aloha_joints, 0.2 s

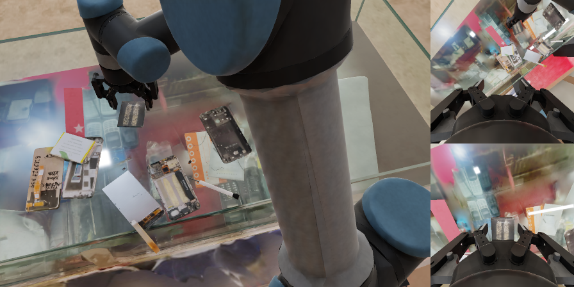R joints -154 -63 109 -136 -90 41, 455 66 19, 0 0 -100, -26 -96 0, 72. L joints -204 -117 116 -88 -90 18, 329 299 309, -1 1 -100, -67 -74 0, 85. Camera -125 1 701, 53 -13 -84, -24 -97 0
[-3.562, -2.035, 2.017, -1.543, -1.571, 0.310, 1.00, -2.693, -1.091, 1.895, -2.377, -1.573, 0.715, 0.84]

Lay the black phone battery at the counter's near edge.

[-3.562, -2.035, 2.017, -1.543, -1.571, 0.310, 1.00, -2.692, -1.085, 1.900, -2.386, -1.574, 0.714, 0.85]
